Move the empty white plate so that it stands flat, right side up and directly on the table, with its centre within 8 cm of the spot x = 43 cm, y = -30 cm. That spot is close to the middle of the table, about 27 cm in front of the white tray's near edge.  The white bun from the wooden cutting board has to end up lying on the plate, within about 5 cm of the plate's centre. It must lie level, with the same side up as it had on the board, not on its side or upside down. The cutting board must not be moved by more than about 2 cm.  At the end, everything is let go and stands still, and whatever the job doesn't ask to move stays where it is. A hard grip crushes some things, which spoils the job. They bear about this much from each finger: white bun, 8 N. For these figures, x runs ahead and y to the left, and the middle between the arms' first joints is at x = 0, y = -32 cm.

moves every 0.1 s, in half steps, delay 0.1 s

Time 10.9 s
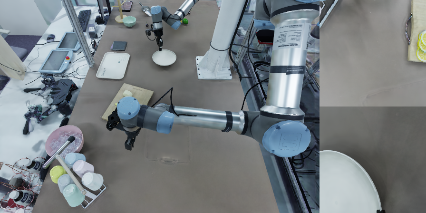C554 R502743569510594466473535590002 L470699346494599512527490596088

R459486365498518498498
R475490410500512500498
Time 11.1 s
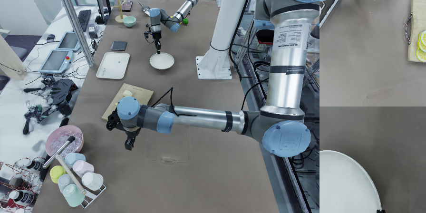C554 R499742558509593465477536591002 L470699346494599512527490596088

R487494449500506500498
R495498474
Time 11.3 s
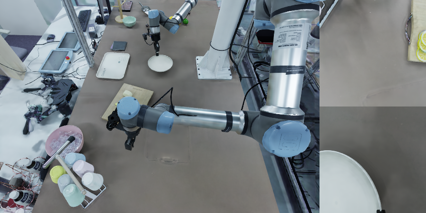C554 R497741552508593465480536591002 L470699346494599512527490596088

R501500486
R501502492
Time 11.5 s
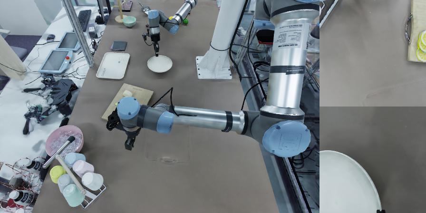C554 R496740550507593465481536591002 L470699346494599512527490596088

R502502496
hold
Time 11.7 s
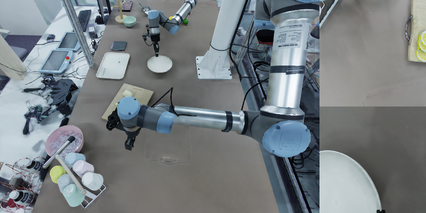C554 R496740550507593465481536591002 L470699346494599512527490596088

hold
hold
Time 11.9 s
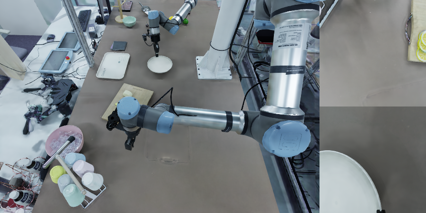C554 R496741549507593465481536591002 L470699346494599512527490596088

hold
R500510502
R502518502
R502524502
R502528502
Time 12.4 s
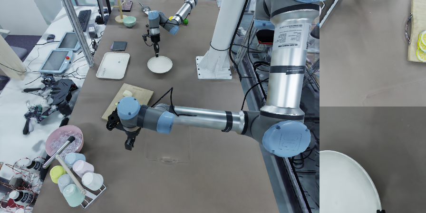C554 R496742549507593465481536591002 L470699346494599512527490596088

R500528502
R500526502
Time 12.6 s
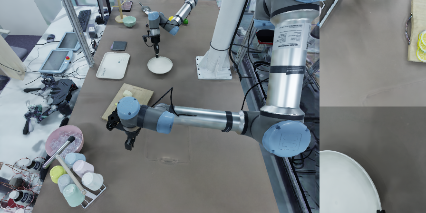C554 R496743550508593465481536591002 L470699346494599512527490596088

R500524500
R500518498
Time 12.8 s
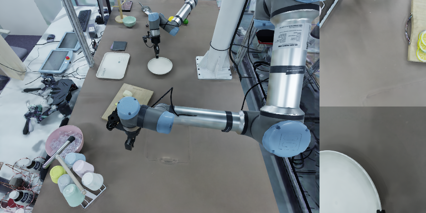C554 R497745550508593465481536591002 L470699346494599512527490596088

R500512498500500500540
R500506498500500500540
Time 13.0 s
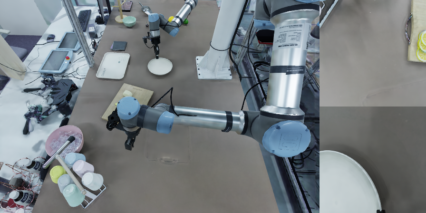C554 R497746550508593465481536591002 L470699346494599512527490596088

R500502498500500500540
R500500498500500500540
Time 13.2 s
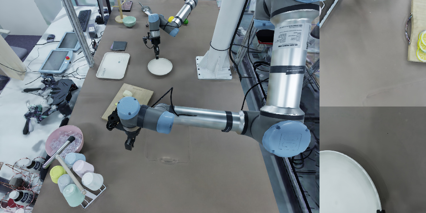C554 R497747550508593465481536591008 L470699346494599512527490596088

R500498500500500500540
R500498500500500500540
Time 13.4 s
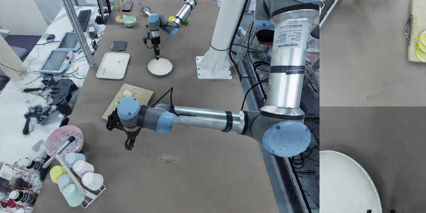C554 R497747550508593465481536591035 L470699346494599512527490596088

R500486500500500500540
R500474500500500500540
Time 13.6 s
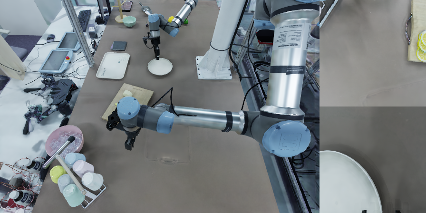C554 R497747550508593465481536591047 L470699346494599512527490596088

R500462500500500500536
R498462502500500500522
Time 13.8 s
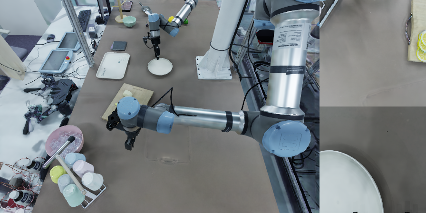C554 R497746549508593465481536591072 L470699346494599512527490596088

R496470504500500500508
R496480504500500500505
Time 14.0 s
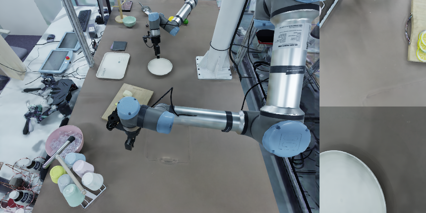C554 R497743549508593465481536591084 L470699346494599512527490596088

R496488504
R496492504
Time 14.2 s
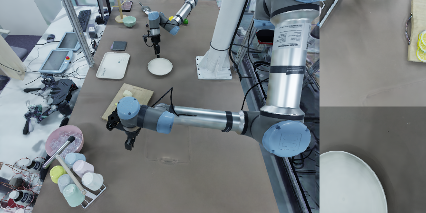C554 R497742549508593465481536591088 L470699346494599512527490596088

R498496504
hold
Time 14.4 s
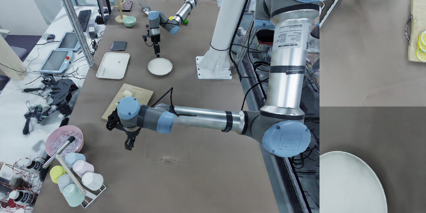C554 R497741549508593465481536591088 L470699346494599512527490596088

hold
hold
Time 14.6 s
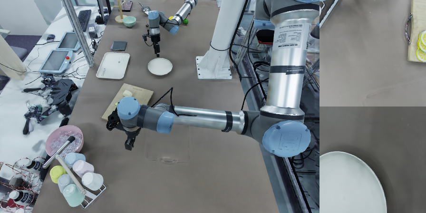C554 R497741550508593465481536591088 L470699346494599512527490596088

R496490522
R490460579
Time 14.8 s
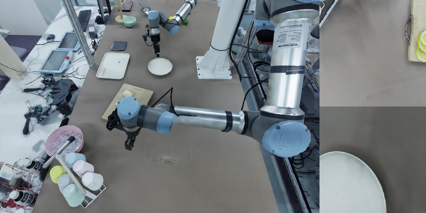C554 R496741550508593465481536591088 L470699346494599512527490596088

R487418656
R494372726
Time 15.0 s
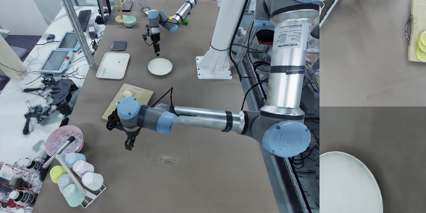C554 R496740553508593465481536591088 L470699346494599512527490596088

R497388695
R515366712
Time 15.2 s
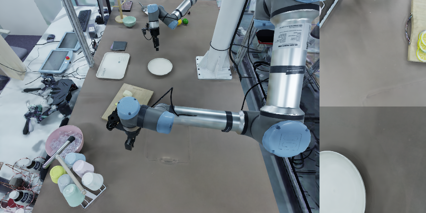C554 R495733565508593465481536591088 L470699346494599512527490596088

R528362698
R533376670
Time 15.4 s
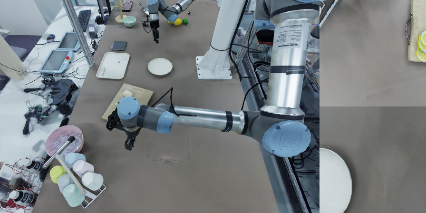C554 R495725578508593465481536591088 L470699346494599512527490596088

R528408622
R519442574
